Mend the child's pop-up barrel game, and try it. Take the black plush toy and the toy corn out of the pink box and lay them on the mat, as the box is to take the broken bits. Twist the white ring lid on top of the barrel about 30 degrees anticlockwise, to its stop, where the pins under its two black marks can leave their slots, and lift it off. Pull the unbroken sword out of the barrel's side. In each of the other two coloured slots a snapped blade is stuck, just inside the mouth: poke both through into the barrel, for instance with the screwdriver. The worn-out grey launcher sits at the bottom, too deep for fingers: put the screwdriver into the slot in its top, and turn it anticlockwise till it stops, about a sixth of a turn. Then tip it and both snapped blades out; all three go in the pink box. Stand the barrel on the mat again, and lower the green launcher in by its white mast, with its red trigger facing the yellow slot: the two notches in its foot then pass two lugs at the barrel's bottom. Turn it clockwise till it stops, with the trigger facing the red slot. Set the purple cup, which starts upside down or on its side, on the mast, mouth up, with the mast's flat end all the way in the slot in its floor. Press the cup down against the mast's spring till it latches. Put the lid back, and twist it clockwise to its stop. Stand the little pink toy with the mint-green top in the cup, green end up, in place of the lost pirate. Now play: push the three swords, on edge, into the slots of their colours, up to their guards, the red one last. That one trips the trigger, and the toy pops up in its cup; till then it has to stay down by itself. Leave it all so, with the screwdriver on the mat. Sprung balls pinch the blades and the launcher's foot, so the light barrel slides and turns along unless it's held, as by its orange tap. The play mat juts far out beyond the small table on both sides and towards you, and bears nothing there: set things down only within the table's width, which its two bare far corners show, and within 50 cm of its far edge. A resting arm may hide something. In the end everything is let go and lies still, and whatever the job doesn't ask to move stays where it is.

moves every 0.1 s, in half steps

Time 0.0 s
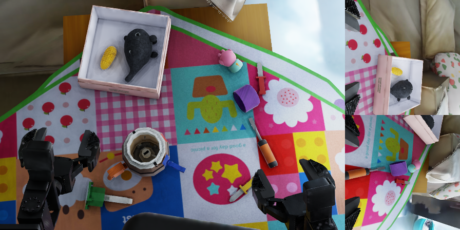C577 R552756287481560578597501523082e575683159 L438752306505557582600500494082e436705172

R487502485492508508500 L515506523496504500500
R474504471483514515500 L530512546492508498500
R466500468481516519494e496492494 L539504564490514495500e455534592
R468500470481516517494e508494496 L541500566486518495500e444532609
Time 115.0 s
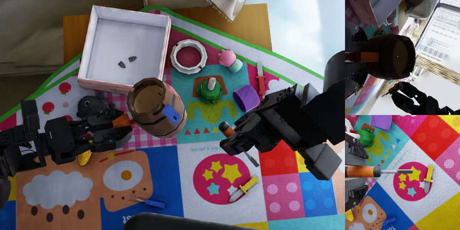C577 R525743297468595506438483423020e614663266 L471751305594520528534460415016e389689220

R551556491484514471490 L514476533483476477490
R551558491484514471490 L514474531483478477490
R532540492487510479490 L513478521491486483490
R532542492489510481490 L513478521491486485490e513516489
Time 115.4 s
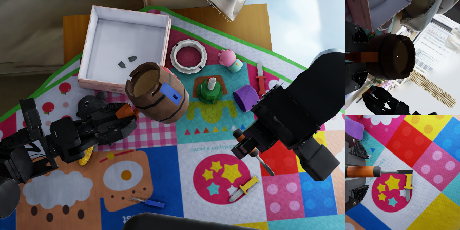C577 R535754295488599497428489432020e608666271 L474749311590513541541444428016e391692218

R539550488487512477490 L512478529487482481490
R533546486489510479490 L511476525491484481490
R533546488489510479490 L509478523491484483490
R537554486487512477490 L511478527489482483490
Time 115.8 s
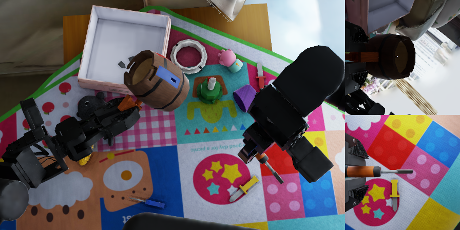C577 R541762292500600490423494437020e604668273 L475748314586509551543434438016e394695215

R535552486487510479490 L513478523491486483490
R529556488489508483490 L513478525489484481490
R527566487491508485490 L512480533485476477490
R517546487494506492490 L511480523493486484490
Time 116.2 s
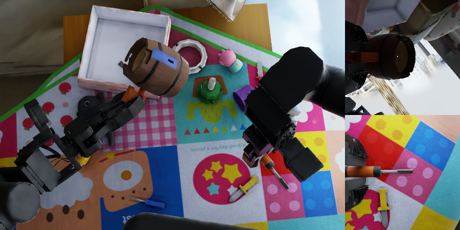C577 R547774290512598482418500442020e597673276 L477747320578505562542422453016e397698213

R509532490 L511480521493486484490
R502532498 L508480532487478479490
R500524496498502500524 L514478535483474475490
R498508498498502500524 L514480535483474475490
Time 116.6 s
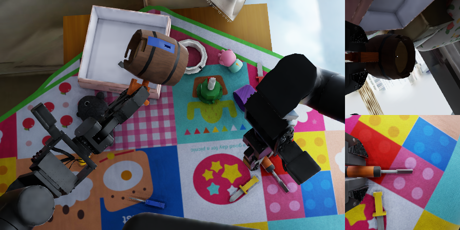C577 R548779290513597482418500443027e596675275 L479747325568504573537412470016e402702211

R498502500498500500520 L512480537485474475490
R498502500500500500509 L512482537483474475490
R498500498 L512482537483474475490
L510482537485474475490
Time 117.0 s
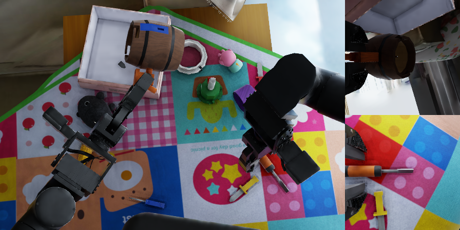C577 R548779290513597482418500443041e596675275 L482747331554506584527404490016e410707209

L510484537485474475490
L510486535483476475490
L506484530484480471490
L503480526486484469490e547516490
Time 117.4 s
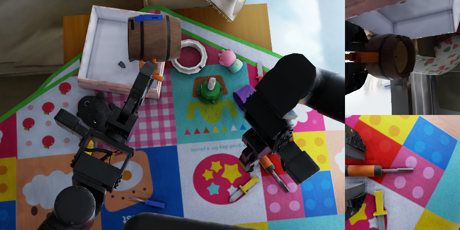C577 R548779290513597482418500443042e596675275 L484748336543510590512401506016e419711207

L497480518488488465490e535512490
L495478512488492463490
L493482512488494463490
L493480514490496463490
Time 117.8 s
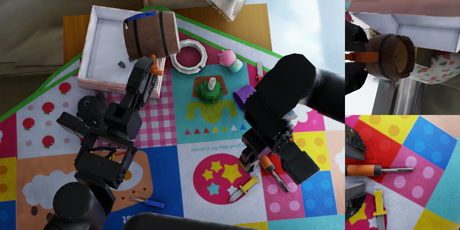C577 R548779289513597482418500443042e596675275 L484747338540511591487402518016e424713206

L489484511490496463490
L483486513488494463490
L483488515488494463490
L483488515488496463490
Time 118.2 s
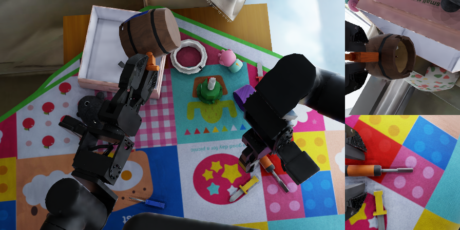C577 R548779289513597482418500443042e596675275 L481747340540510591458414528016e426713206

L479490515488496463490
L479490517488494463490
L477488517488494465490
L477486517488496463490e493498510
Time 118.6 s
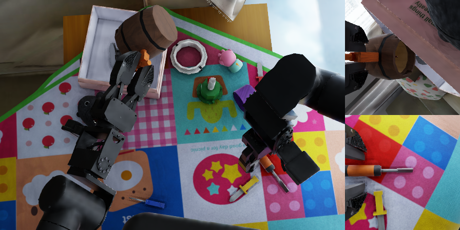C577 R548779289513597482418500443042e596675275 L478747342540511591439429535016e427714206

L473482519488496463490e489498511
L473480519490496467490
L479480515497496480490
L481480515497496484490
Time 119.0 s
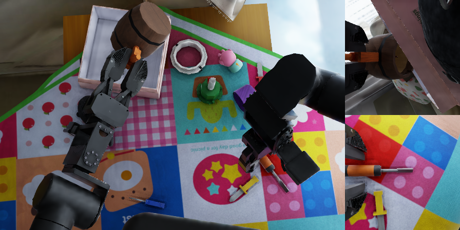C577 R548779289513597482418500443042e596675275 L474747344540510591424448539016e427713207

L485478513495498482490
L481476515497496482490
L483478513497496484490
L489482509499498490490
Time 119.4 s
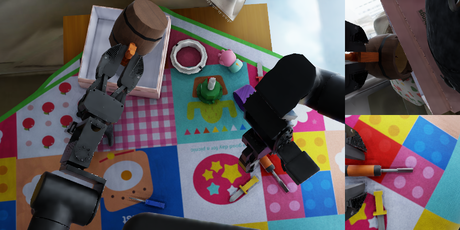C577 R548779289513597482418500443042e596675275 L472746345540510591419458540016e427714207

L487482509499498490490e520504497
L485480511497498486490e526506495
L485480511499496488490
L487482509502496494490
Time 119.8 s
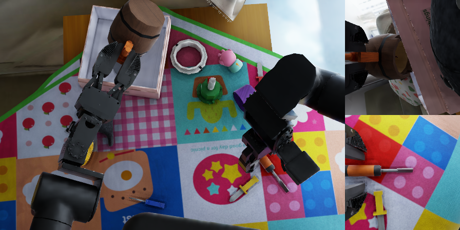C577 R548779289513597482418500443042e596675275 L470745346540510591415466541016e431714206

L496486506
L498486504
L496486504
L496486506
L498488504
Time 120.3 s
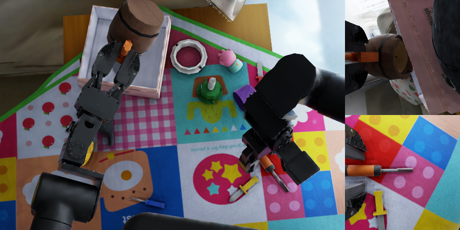C577 R548779289513597482418500443042e596675275 L470744346539510591415466540016e431714206

L498490504
L500492502
L500498502
hold
